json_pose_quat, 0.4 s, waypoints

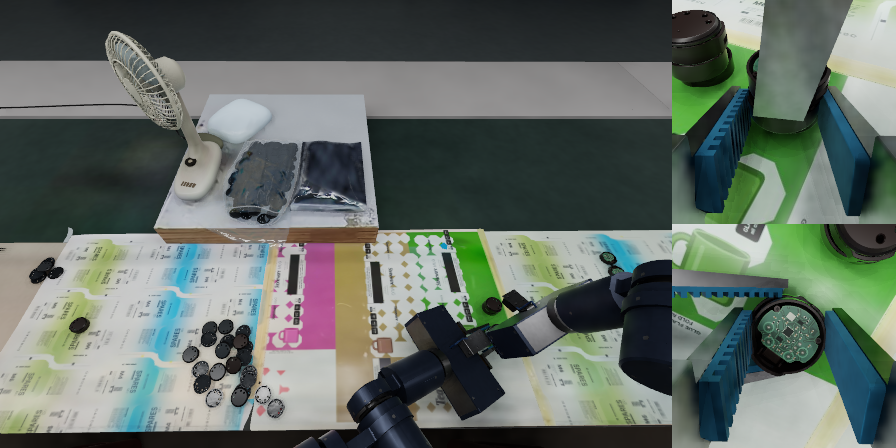R 459 -218 37, 15 8 -98, 44 -90 0, 29. L 453 -204 18, 38 -82 -42, -91 -42 0, 29. Camera 291 95 610, 59 -1 -81, -1 -100 1
{"right": {"position": [0.459, -0.218, 0.037], "rotation": [0.021, -0.971, -0.225, -0.084], "gripper": 0.029}, "left": {"position": [0.453, -0.204, 0.018], "rotation": [0.290, 0.712, -0.453, 0.452], "gripper": 0.029}}

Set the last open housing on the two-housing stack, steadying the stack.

{"right": {"position": [0.458, -0.217, 0.040], "rotation": [0.021, -0.971, -0.222, -0.082], "gripper": 0.025}, "left": {"position": [0.452, -0.204, 0.018], "rotation": [0.289, 0.710, -0.454, 0.454], "gripper": 0.024}}
